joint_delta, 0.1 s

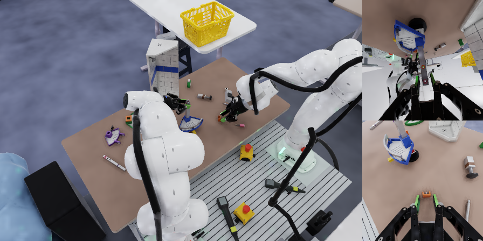R joints 15 -18 28 -164 122 168 -120, 339 -180 28, 44 48 -76, 74 -67 0, 44. L joints -30 -3 6 -131 -72 119 -57, 428 22 195, -12 -86 -50, 99 -15 2, 38. Camera -274 578 1171, 50 -38 -78, -60 -80 0

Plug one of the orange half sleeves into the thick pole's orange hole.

R480527511517526498462501 L495508495504499507501500
